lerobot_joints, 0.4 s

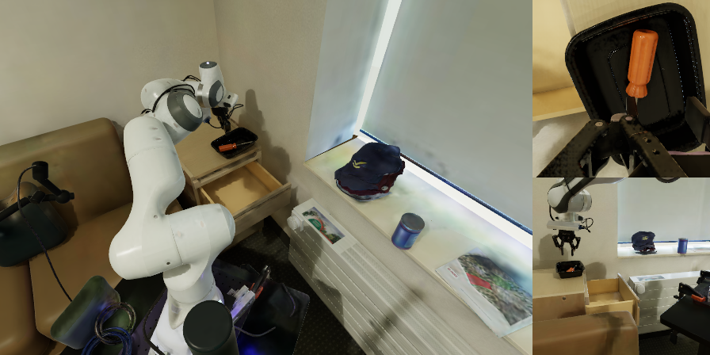R joints 47 64 -38 -63 34 125 50, 739 323 124, 17 -1 -99, 64 76 10, 47. Camera -252 -319 938, 66 29 -70, 40 -92 0
{"j1.pos": 47.2, "j2.pos": 64.1, "j3.pos": -38.1, "j4.pos": -62.8, "j5.pos": 34.0, "j6.pos": 125.4, "j7.pos": 50.5, "grip.pos": 53}

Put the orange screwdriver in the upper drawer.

{"j1.pos": 47.4, "j2.pos": 65.0, "j3.pos": -38.6, "j4.pos": -61.1, "j5.pos": 33.8, "j6.pos": 124.4, "j7.pos": 51.8, "grip.pos": 52}
